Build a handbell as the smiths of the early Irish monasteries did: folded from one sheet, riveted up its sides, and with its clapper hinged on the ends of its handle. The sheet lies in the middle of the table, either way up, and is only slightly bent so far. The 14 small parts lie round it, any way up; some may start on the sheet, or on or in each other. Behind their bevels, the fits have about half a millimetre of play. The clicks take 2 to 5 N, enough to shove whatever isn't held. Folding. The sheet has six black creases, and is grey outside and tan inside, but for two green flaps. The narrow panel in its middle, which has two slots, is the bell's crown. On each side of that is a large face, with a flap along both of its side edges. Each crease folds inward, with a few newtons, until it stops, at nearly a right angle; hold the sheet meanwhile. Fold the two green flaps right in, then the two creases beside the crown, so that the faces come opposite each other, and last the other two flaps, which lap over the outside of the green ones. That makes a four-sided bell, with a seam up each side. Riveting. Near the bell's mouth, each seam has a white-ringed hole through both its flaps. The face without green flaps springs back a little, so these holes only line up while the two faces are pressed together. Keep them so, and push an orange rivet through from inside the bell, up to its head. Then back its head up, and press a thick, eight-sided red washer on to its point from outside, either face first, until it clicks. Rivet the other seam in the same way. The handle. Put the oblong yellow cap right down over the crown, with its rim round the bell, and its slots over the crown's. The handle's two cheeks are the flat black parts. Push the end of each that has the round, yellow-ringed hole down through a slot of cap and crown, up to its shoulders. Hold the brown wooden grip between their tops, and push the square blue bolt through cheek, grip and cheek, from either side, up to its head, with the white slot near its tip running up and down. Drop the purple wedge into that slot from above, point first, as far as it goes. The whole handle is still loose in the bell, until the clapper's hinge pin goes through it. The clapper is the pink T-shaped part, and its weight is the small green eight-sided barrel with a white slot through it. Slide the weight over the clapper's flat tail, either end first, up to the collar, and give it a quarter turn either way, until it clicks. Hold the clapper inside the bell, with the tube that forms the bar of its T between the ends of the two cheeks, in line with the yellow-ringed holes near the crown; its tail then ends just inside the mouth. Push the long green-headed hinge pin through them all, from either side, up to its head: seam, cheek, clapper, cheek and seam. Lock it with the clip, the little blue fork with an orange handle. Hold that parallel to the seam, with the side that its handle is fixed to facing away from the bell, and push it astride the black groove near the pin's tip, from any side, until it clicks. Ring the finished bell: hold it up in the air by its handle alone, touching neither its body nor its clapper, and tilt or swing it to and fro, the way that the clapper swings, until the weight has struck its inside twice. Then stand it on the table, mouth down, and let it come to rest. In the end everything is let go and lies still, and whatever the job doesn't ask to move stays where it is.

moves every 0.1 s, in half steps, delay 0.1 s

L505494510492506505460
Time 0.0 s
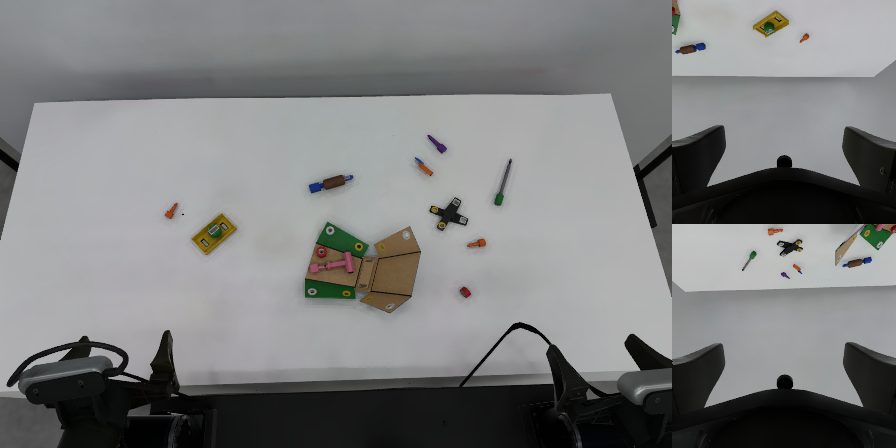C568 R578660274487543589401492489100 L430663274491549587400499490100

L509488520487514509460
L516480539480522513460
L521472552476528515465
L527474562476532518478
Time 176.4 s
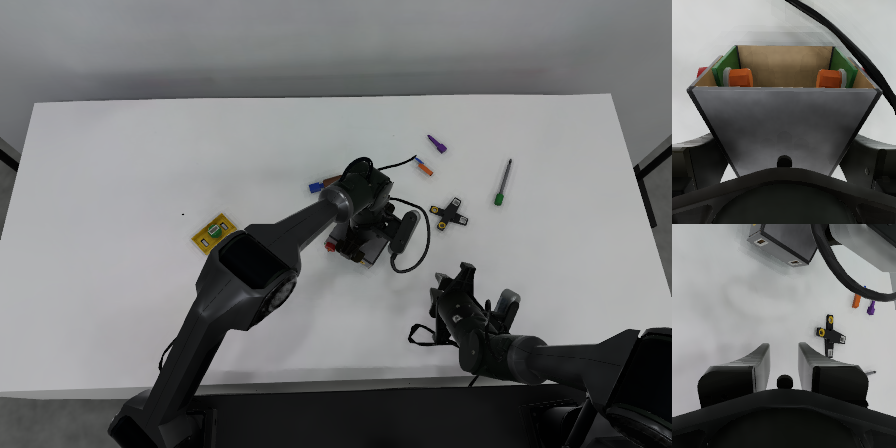C568 R544716309491578562529442576022 L509729333506600497554500584084

L516482498
L516482498
L516482498
L513484499
L508486498
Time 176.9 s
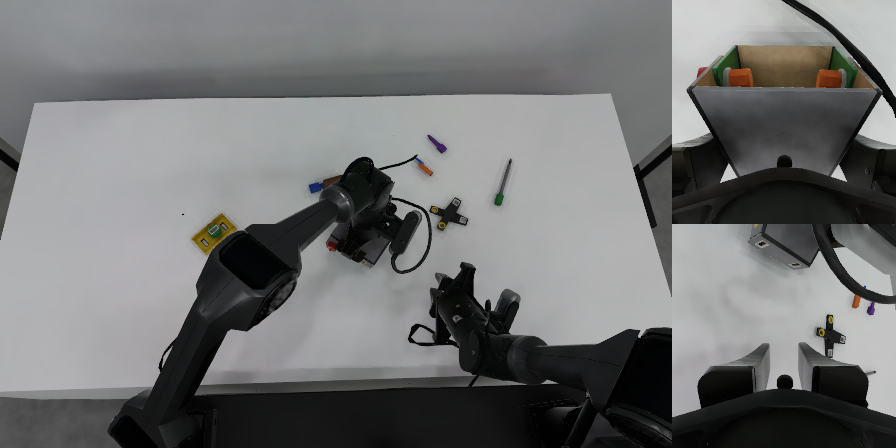C568 R544716309491578562529442576022 L510728333506600497554499584084

L504490498
L502492501
L500494500
L500498500
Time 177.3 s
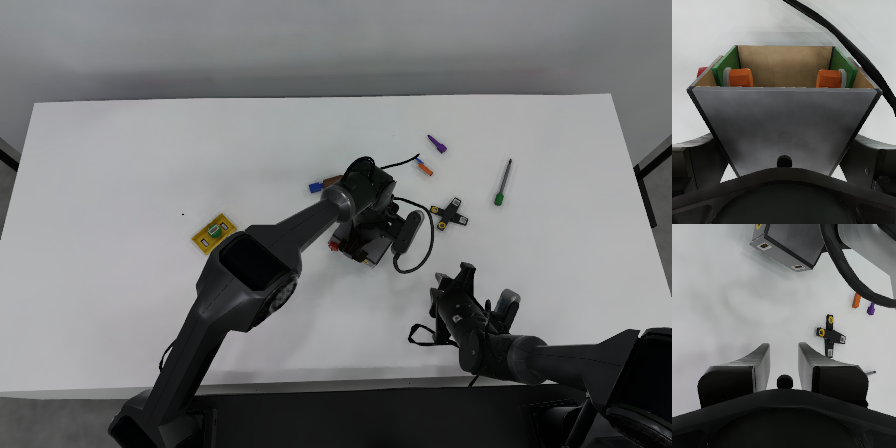C568 R544716309491578562529442576022 L511727333507600497554499584084

hold
hold
L500516500500508500490
L498530499500516500490
L500536500500516500490
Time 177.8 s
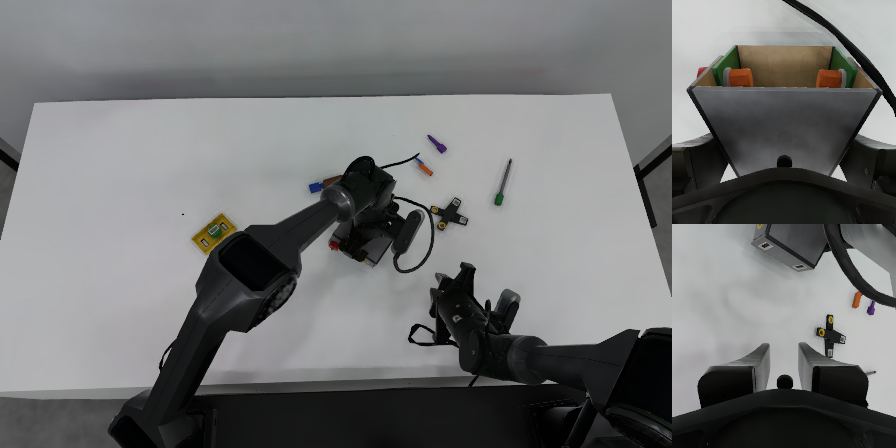C568 R544716309491578562529442576022 L511727333507600497555498583084

L497540501500510500490
L497538501
L497534501
L496528500
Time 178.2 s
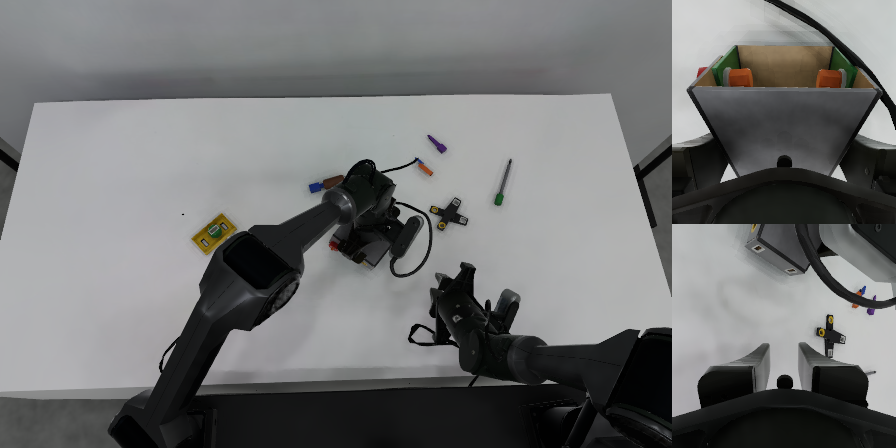C568 R544716309491578562529442576022 L511731333507600497560498580084

L496522500
L496518500499500502516
L496516500499500502516
L496516500500500500512
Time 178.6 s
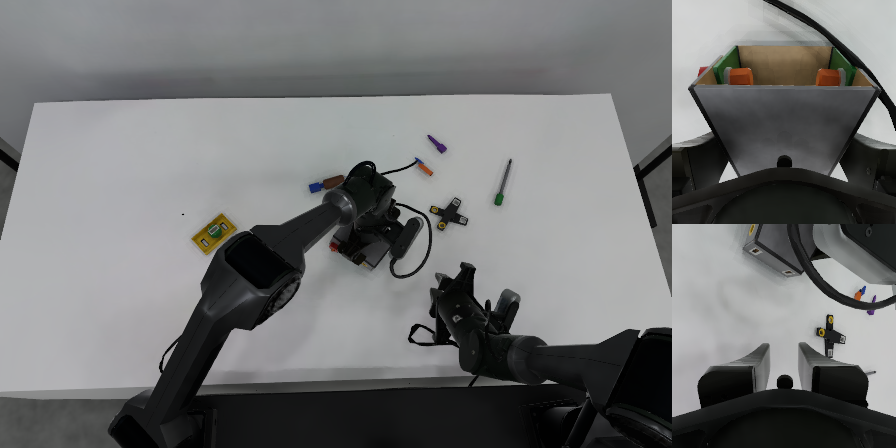C568 R544716309491578562529442576022 L511732333507600497560498580091

L496516500
L496514500
L492514497
L493512496
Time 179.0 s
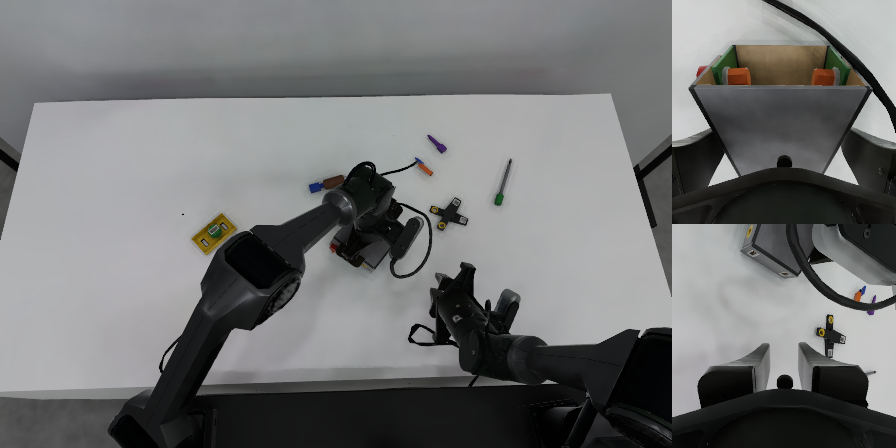C568 R544716309491578562529442576022 L512732334508600498560497580098

L493510496
R496500507502494497540 L494478498
R494498513505486492540 L496446500
R489496521511476483540 L496422502
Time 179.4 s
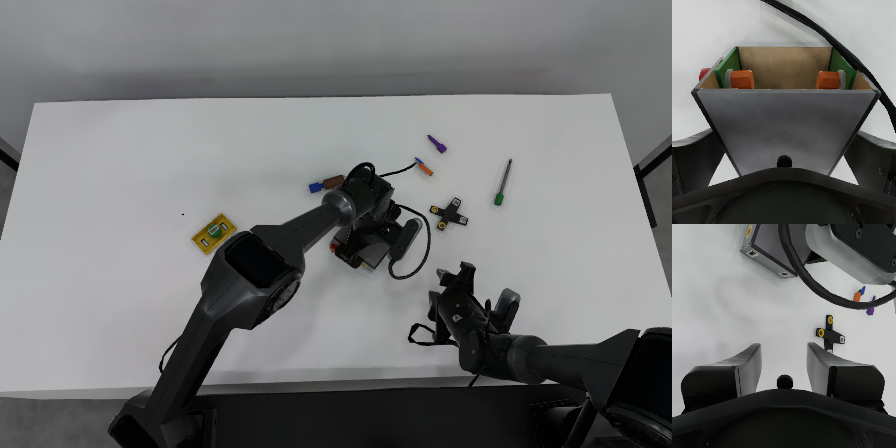C568 R544716309491578562528442576046 L511732333508600497560498580098

R485498524514468478540 L496406502
R483496530517462473530 L489406510510502499500
R484494532518460471513 L480410516519504500500
R483494530517462473500 L471412519525506502500
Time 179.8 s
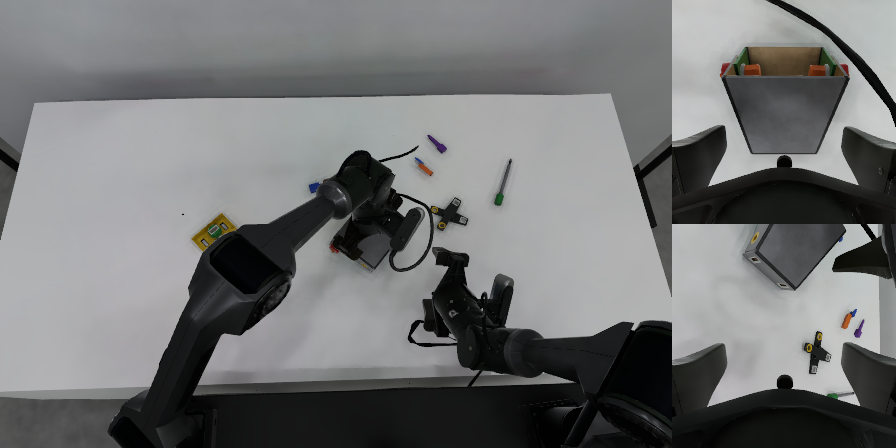C568 R541715313488575565509435576097 L510720334508600499560496580098

R483496527516466475500 L464414519529508502500
R486496522514472478500 L468422520528508501500
R488496523516474479500 L468420517531508501500
R488496523516472479500 L466418516532508499500
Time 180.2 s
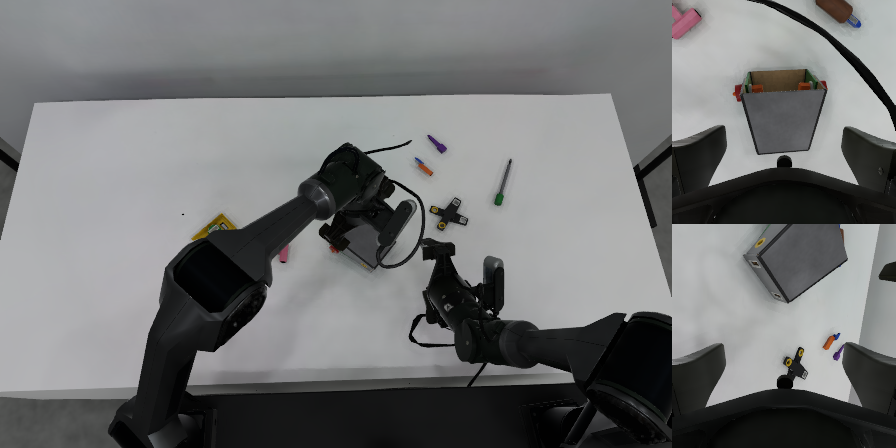C568 R538714317485571568485430570098 L504705336508599513563485576098

R487496520515474481500 L468424513529508500500
R484496521515472481500 L466420509532510499500
R484498521516470479500 L462418507533510500500
R487498520515474481500 L468428506529510500500
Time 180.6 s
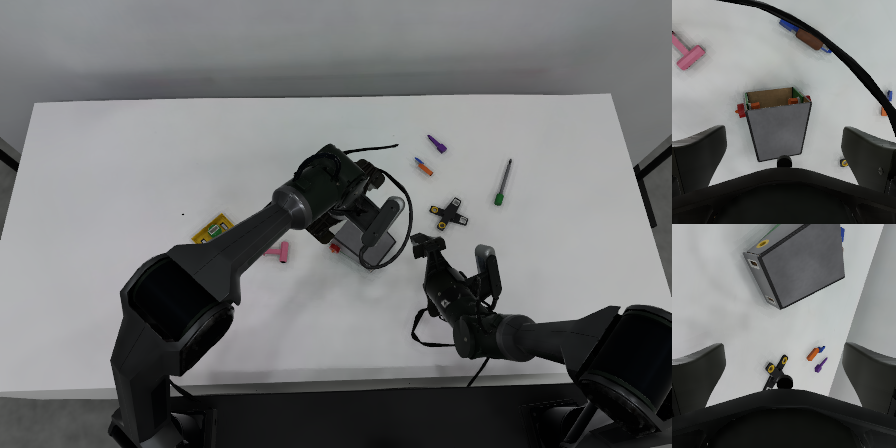C568 R536714320482569571468428562098 L498693337509595528567473569098

R484498521516470479500 L472434503526510500500
R480496523518466476500 L471436500526510500500
R478496524520462472500 L480454501519508500500
R476496523523460472500 L493470503513504499500
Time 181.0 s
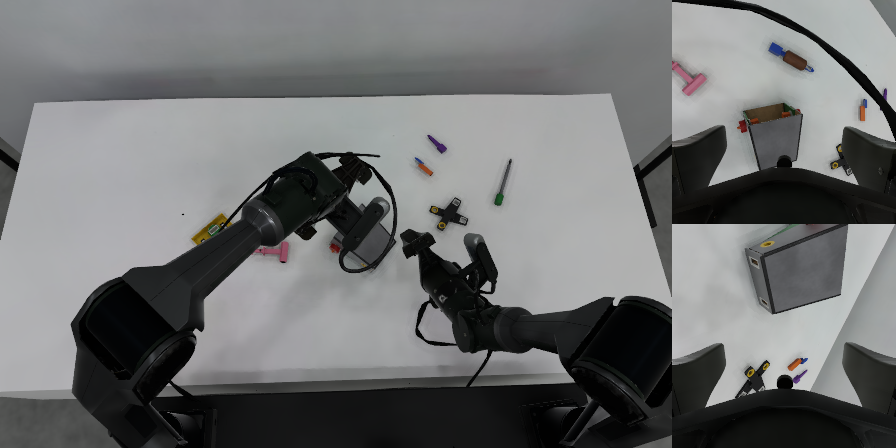C568 R534714323478566572452429551098 L493685337510592538570466563098

R476498523523460472500 L501484503507502500500
R477498521522462474500 L501490503
R477498521522462474500 L502490501
R475498520523460475500 L503490502
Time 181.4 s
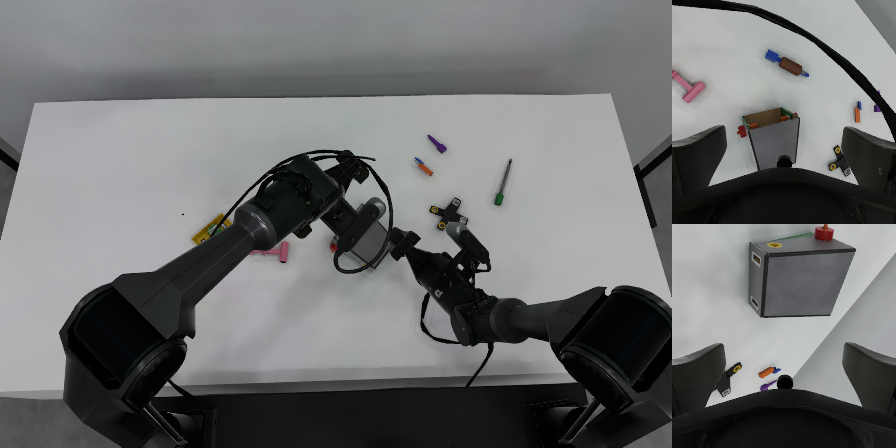C568 R530713326472562573433433532098 L492683338510591541571465561098

R476500518523460475500 L503490502
R475500517523460475500 L503494502
R476500515523460475500 L502496501
R474502514523460475500
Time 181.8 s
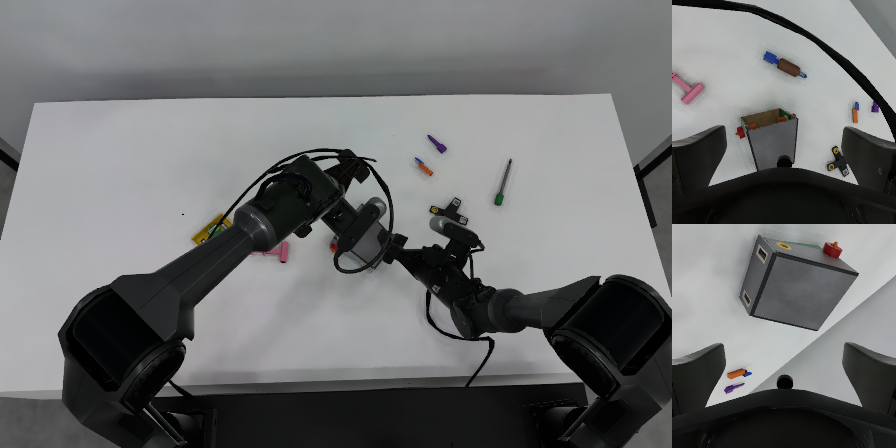C568 R527714329465559573420441509098 L493683338510590542571464561098

R475502513525460476500
R476502511525460476500
R476504511525460476500
R476504508525460476500
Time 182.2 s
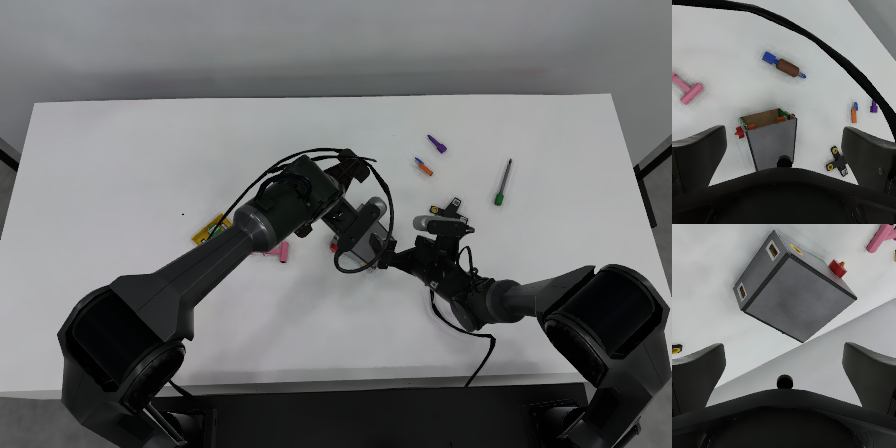C568 R523715331456556571412455481098 L493682338511590542571464561098

R476504508526460478500
R477506506526460478500
R478506505526460478500
R476506504526460478500
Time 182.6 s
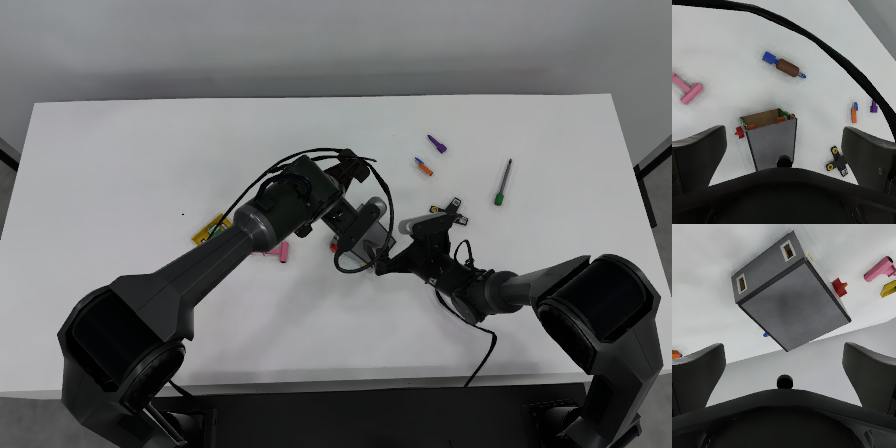C568 R520716332450554568414469460098 L493682338511590542571464561098

R477508502526460481500
R477510502526460481500
R477512499526460481500
R477512499526460481500
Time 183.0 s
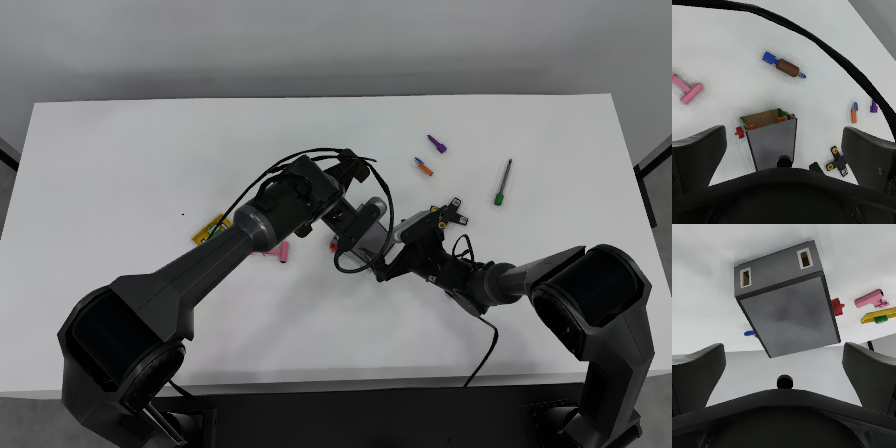C568 R517718332442552562422485439098 L493682338511590542571464561098

R478514500521468490500
R482514503513478494500
R483512504508486498500
R483510504507490500500
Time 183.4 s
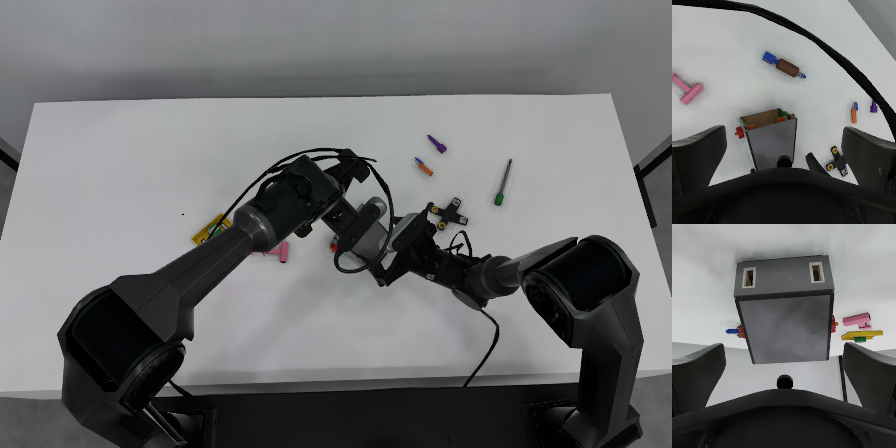C568 R514721332436551557432497427098 L493682338511590542571464561098

R483510504507492500500
R486510503507492500500
R487504501504494500500
R491500499
